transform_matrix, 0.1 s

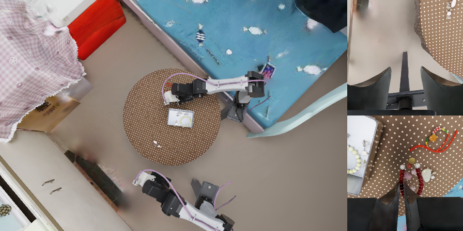R 325 -191 111, 36 19 -91, 60 -79 7, 7. L 280 270 222, 46 -7 -89, -13 -99 1, 49. Camera 272 69 1405, 5 -11 -99, -93 -36 -1
right matrix: 0.710 0.602 0.364 0.325 0.576 -0.795 0.190 -0.191 0.404 0.075 -0.912 0.111; gripper: 0.007
left matrix: 0.879 -0.126 0.459 0.280 -0.108 -0.992 -0.065 0.270 0.464 0.008 -0.886 0.222; gripper: 0.049

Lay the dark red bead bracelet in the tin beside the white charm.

right matrix: 0.380 0.906 0.187 0.322 0.835 -0.423 0.353 -0.115 0.399 0.022 -0.917 0.135; gripper: 0.000
left matrix: 0.879 -0.126 0.460 0.280 -0.108 -0.992 -0.066 0.270 0.465 0.008 -0.885 0.222; gripper: 0.050
